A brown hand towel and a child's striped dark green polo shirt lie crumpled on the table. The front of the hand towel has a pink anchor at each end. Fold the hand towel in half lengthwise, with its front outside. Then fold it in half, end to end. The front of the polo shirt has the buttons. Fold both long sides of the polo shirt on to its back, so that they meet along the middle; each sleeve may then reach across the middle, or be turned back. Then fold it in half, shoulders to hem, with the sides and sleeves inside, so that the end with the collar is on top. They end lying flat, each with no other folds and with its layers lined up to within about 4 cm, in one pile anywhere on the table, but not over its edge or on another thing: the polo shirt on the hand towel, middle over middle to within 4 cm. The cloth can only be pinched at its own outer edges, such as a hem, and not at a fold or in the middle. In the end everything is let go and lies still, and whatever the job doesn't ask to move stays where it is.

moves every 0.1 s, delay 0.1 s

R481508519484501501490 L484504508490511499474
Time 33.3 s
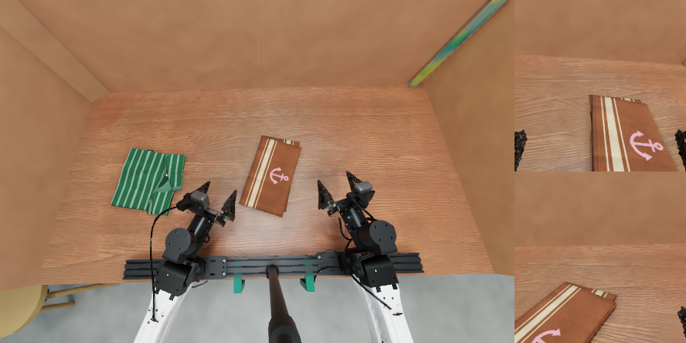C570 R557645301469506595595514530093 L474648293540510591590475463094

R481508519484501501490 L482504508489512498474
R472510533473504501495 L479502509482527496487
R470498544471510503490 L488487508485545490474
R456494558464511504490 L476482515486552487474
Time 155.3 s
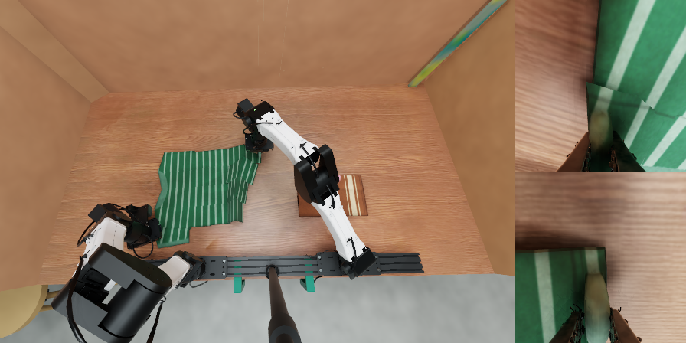C570 R503691341499600500600501506011 L410690260500600498593501535011

R504501502 L498499501
R502500502
hold
hold
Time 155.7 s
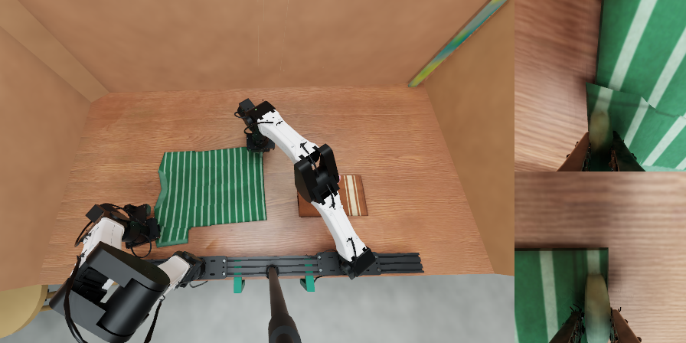C570 R504692341500600500600501504011 L409690260500600499594500535011

hold
hold
R500499499500500500517 L501500500499500500518
R500499499500500500517 L501500500499500500518
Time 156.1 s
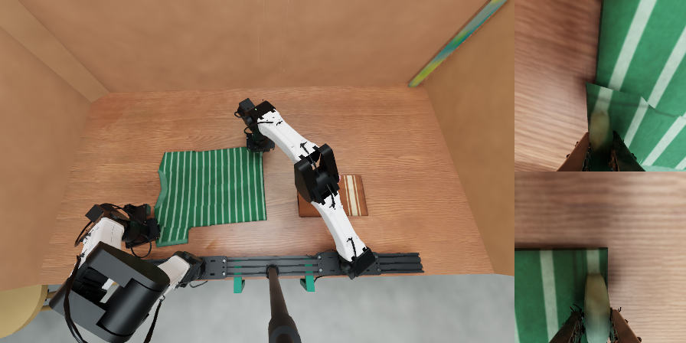C570 R504692341499600500600501504013 L409690260500600499594500535013

R500499499500500500513 L500500500499500500514
hold
hold
hold
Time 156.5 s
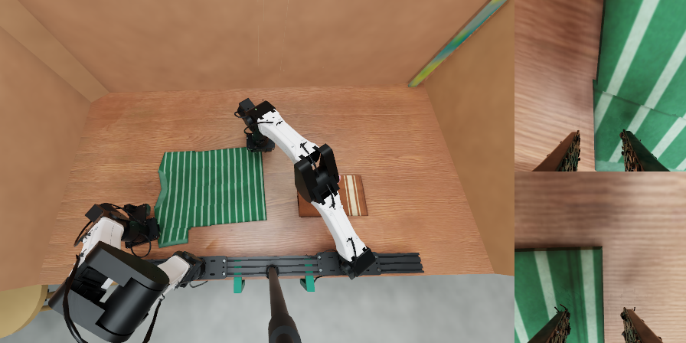C570 R504692341499600500600501504027 L409690260500600499594500535028

R500497499500500500510 L501498499500500500510
R500496499500500500510 L500496499500500501510
R500477498500500500508 L501478500500499501509
R501458498 L501460501500498501500
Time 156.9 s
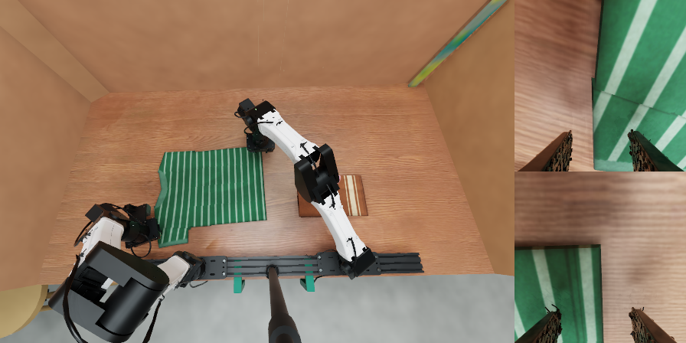C570 R505691340500600498600500504037 L410689260502600498594499535038

R510450486503498502500 L512457508502479504500
R521455471504497503500 L526464513503462506500
R537458450502496501500 L544477513502446503500
R541454445503495502500 L548484513501435502500
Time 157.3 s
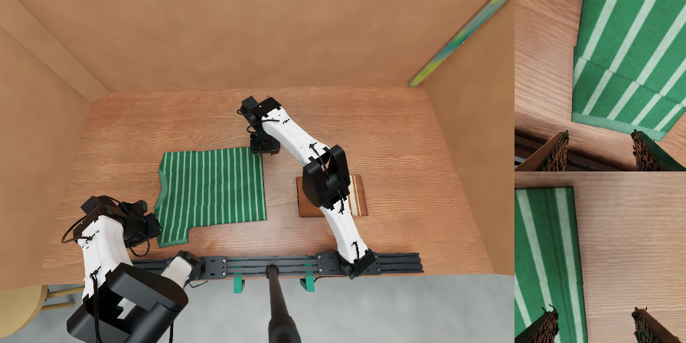C570 R510681332502600496600498504040 L416676262501600498587500550041

R543456444503495502500 L552493511501429501500
R544463443503494501500 L556499509500425500500
R529476463502495501500 L563516507500423499500
R513487484503496501500 L569532506499421498500
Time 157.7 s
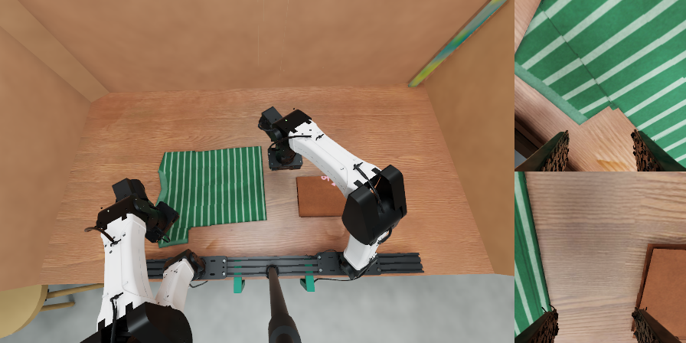C570 R524668313502600496600498507040 L431672268499600501551500586041

R505496496502497501500 L554531500498435497500
R504500497 L537524498499449498500
R502498499501497501500 L520516493498463499500
R502497499502497501500 L507511492497476499500
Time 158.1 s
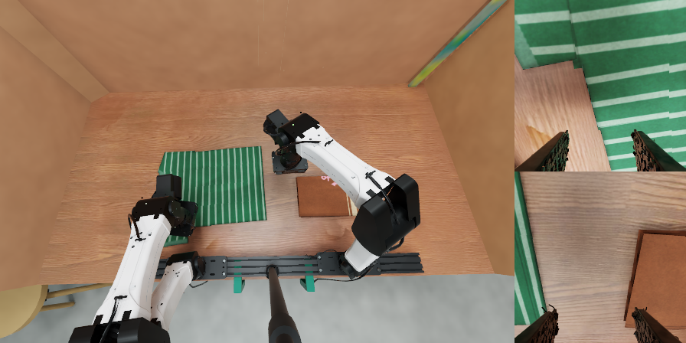C570 R526667310502600497600499508040 L445677270501600501506499600041

R502496499 L502509492497486500500
R501496499 L502508492497493500500
R500497501 L502508492498496500500
L502508492
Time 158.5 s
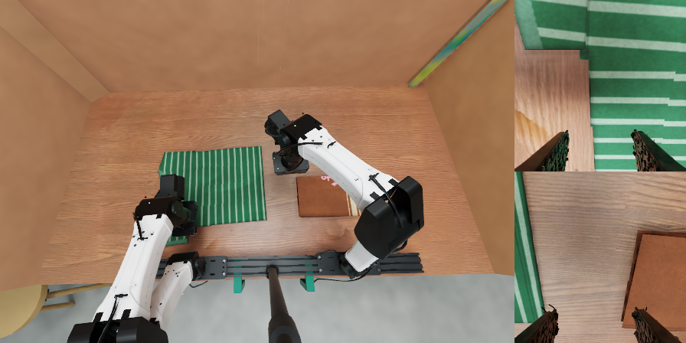C570 R526666310501600498599499510040 L446678270501600500491500600041

L501506494
L500502497
hold
hold
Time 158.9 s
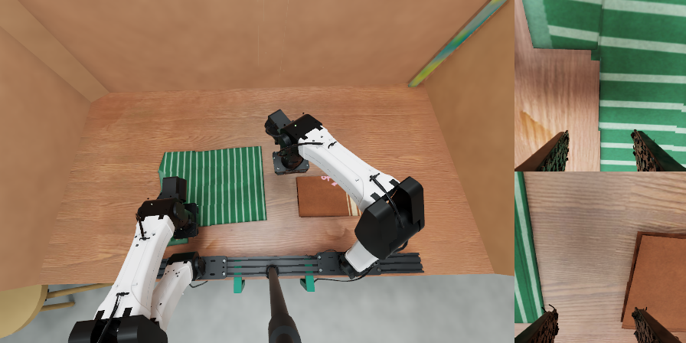C570 R526666310501600499599499510040 L447680268501600498489502599041

hold
hold
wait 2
L499514501
L498529502
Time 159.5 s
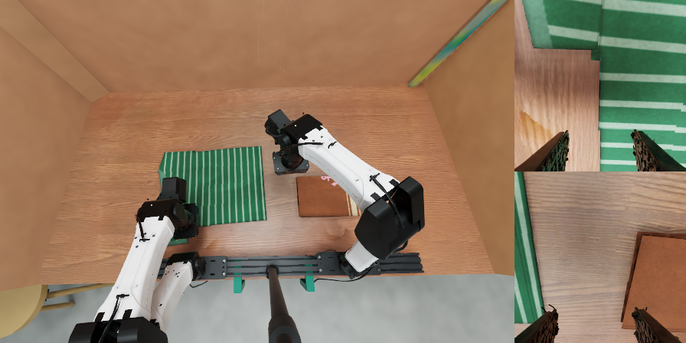C570 R526666310501600499599499510040 L447680269501600500489500599041

L498535498
L498533494496501500500
L498525494496502500500
L498519495497502500500
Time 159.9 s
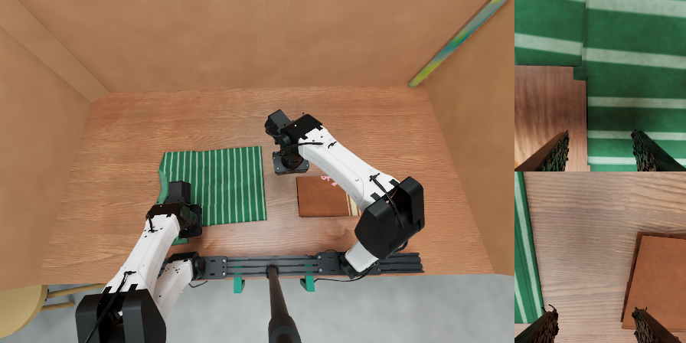C570 R526666310501600499599499510040 L446691270501600501490499599041

L498511496497501500480
L498505496498501500480
L499504493496501500490
L499504492496500500500
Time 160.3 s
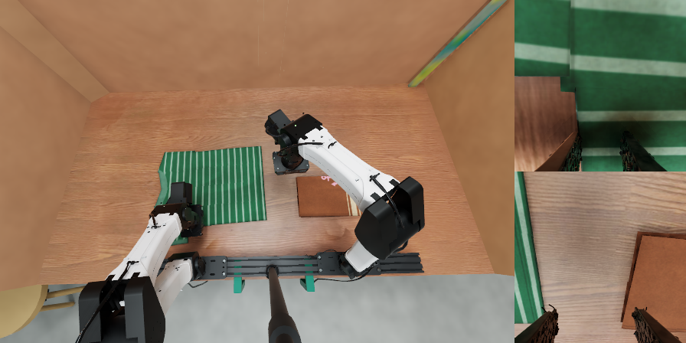C570 R526666310501600499599499510040 L446694271501600502491498600025

L499503493496500500500
L498503493496500500500
L498503493497500500500
L499503493497500500477
L499503493497500500477
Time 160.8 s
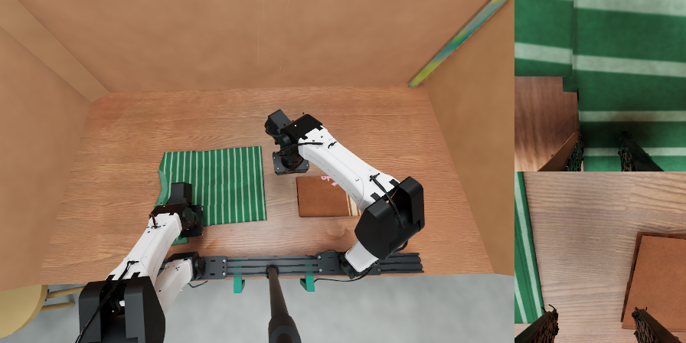C570 R526666310501600499599499510040 L446693270501600501491499600019

L498504496497500500488
L498504497498500500490
L498503498498500500490
L498502498499500500490
L498502498
L498502498
L498503498
L498503497
L498503498
L498503498
L498503498
L498502498
L498502498
L498503498
L497483505496500500490
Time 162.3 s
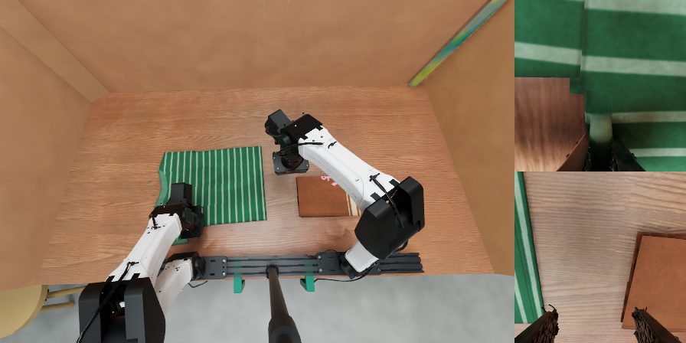C570 R526666310501600499599499510040 L446694270501600501491499600011

L497463513493500500490
L496446527494500500490
L494440540498500500490
L494442542496500500490
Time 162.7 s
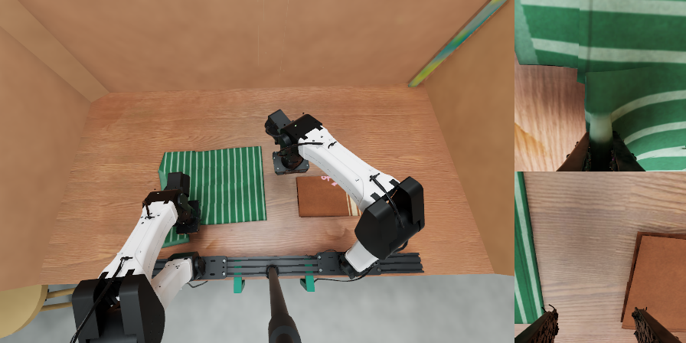C570 R526666310501600499599499510040 L446683272502599490491510599011

L494445543495500500490
L494454548494500500490
L494460550493500500490
L494481551490500500490
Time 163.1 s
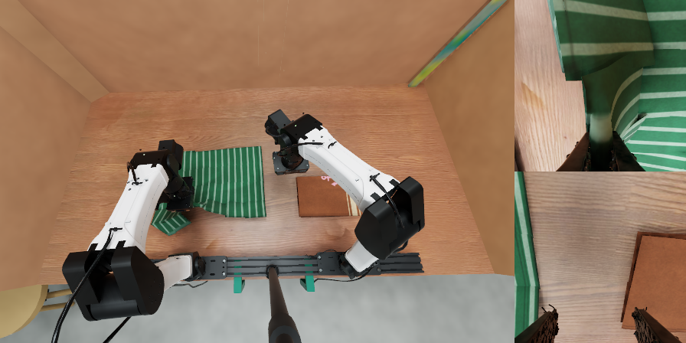C570 R526666310501600499599499510040 L445666285503598480491521597011

L494497551488500499490
L495519539484500499490
L496532528482500499490
L497539514480500499490
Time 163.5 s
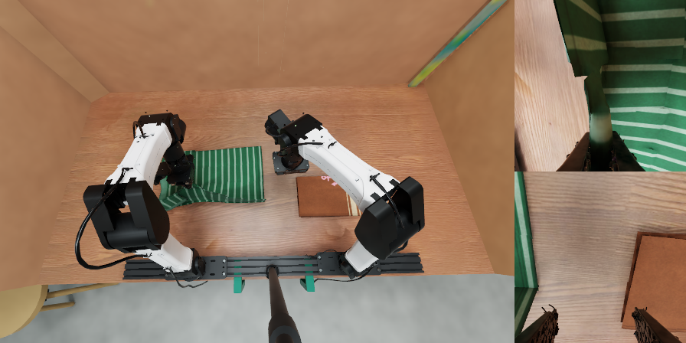C570 R526666310501600499599499510040 L444668299504593463492538592011

L498542506479500499490
L498526503487500500490
L497510504494500500490
L497497506
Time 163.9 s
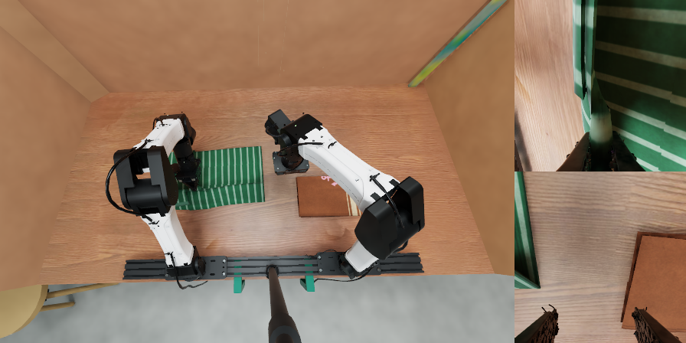C570 R526666310501600499599499510040 L444681300506582444493557582011

L497496506
L498497504
L498497504
L498499503
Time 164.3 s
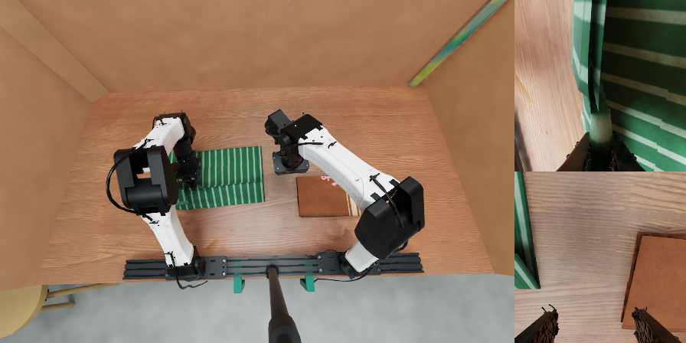C570 R526666310501600499599499510040 L443680301506583444493556582011

hold
hold
hold
hold
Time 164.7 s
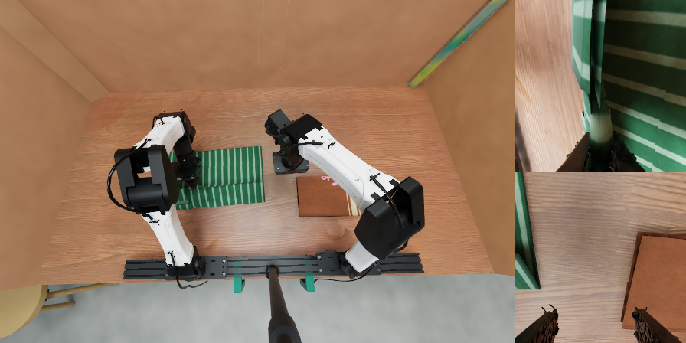C570 R526666310501600499599499510040 L443680301506583444493556582011

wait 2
L500500503501500500514
L500500505502500500500
L499500508505500501515
L499500511507500501505
L499485518518500502513
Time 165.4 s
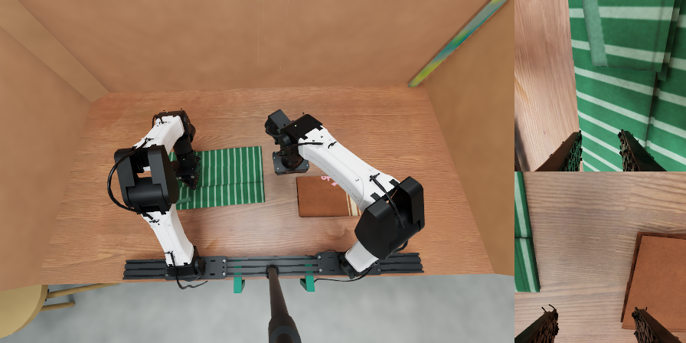C570 R526666310501600499599499510040 L443680302505583445493555583027

L498467524529499502511
L500459540533499503509
L502461552532499503500
L504485565526499502500
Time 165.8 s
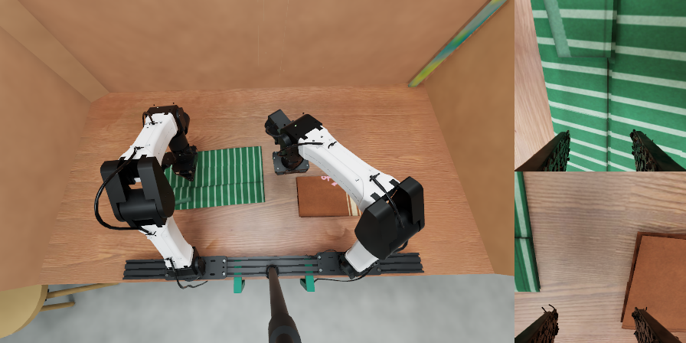C570 R526666310501600499599499510040 L442673313503595470492530595041

L507499572521499501500
L509522568515499501500
L509541562512498500500
L507532536506498500500
